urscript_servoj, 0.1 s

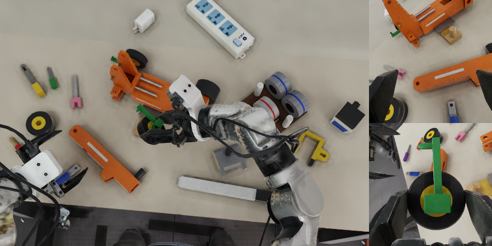R joints -75 -24 43 27 73 58 32, 303 90 141, -5 87 -49, 80 -26 -55, 56. L joints 20 47 41 -32 -18 29 -62, 235 238 129, 72 -45 -52, -66 -67 -34, 82. Camera 60 -6 935, 32 5 -95, 15 -99 0
servoj([-1.3027, -0.4232, 0.7512, 0.4749, 1.2769, 1.0168, 0.5621]) # right
rq_move(81) # right
servoj([0.3506, 0.8248, 0.7148, -0.5536, -0.3088, 0.5041, -1.0735]) # left
rq_move(0) # left

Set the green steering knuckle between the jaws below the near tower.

rq_move(130) # right
servoj([0.3063, 0.6025, 0.5393, -0.6464, -0.2992, 0.4148, -0.9323]) # left
